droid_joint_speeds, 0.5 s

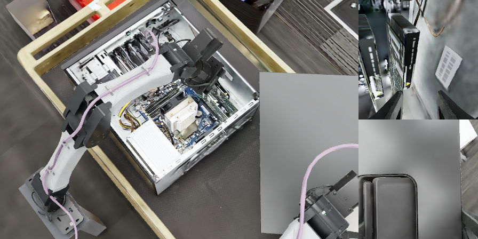R joints -3 121 125 -70 17 39, 487 -304 242, 37 -31 -88, -70 -71 -5, 75. L joints -3 130 116 -46 13 -98, 559 164 152, 48 -25 -84, 87 9 48, 32. Camera 143 -144 1202, 23 26 -94, 75 -66 0

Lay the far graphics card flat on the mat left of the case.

[0.00, 0.00, 0.00, 0.00, 0.00, 0.00, 0.60, -0.01, 0.11, 0.00, 0.06, 0.00, 0.00, 0.65]
